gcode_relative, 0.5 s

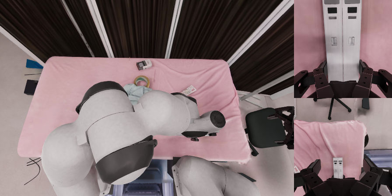R 191 -513 322, 1 -1 -100, -100 -3 -1, 85. L 215 -271 19, -1 3 -100, -100 -3 0, 58. Camera 91 -7 858, 36 1 -93, 5 -100 0

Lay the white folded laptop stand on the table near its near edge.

T2 G91 G1 X0.1 Y-0.2 Z-0.5 A-0.4 B0.0 C0.2 S18.0
